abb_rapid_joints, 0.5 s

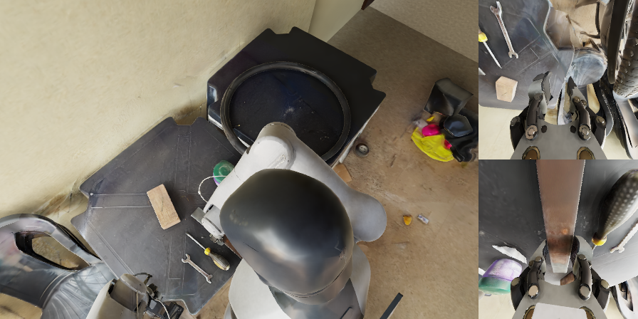R joints -145 98 128 -105 -76 -36 -5, 286 -2 35, 0 0 -100, -12 99 0, 46. L joints -81 -48 94 -132 110 -31 29, 264 320 161, 0 0 -100, -27 96 0, 27. Camera 59 127 1198, 32 -31 -90, -69 -72 0
T_ROB_R: MoveAbsJ [-145.2,98.3,128.5,-104.6,-76.3,-35.6,-5.3], vmax, fine, tool0;
T_ROB_R: g_MoveTo 45.9;
T_ROB_L: MoveAbsJ [-80.9,-48.3,94.0,-132.5,110.4,-30.8,28.6], vmax, fine, tool0;
T_ROB_L: g_MoveTo 26.9;

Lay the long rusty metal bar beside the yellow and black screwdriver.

T_ROB_R: MoveAbsJ [-148.8,98.3,128.4,-102.5,-78.0,-36.4,-4.4], vmax, fine, tool0;
T_ROB_R: g_MoveTo 7.3;
T_ROB_L: g_MoveTo 27.8;
